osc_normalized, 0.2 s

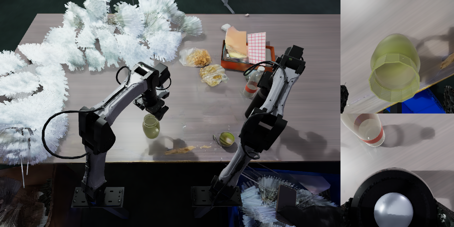R 401 -495 223, 37 -21 -91, -51 -86 -1, 68. L 311 25 171, 2 0 -100, -58 -81 -1, 93. Camera -171 -45 912, 54 -1 -84, -1 -100 1

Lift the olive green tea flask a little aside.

[-0.001, 0.001, 0.005, 0.001, 0.001, 0.004, 0.41, 0.000, 0.000, 0.000, 0.006, 0.003, -0.002, -1.00]
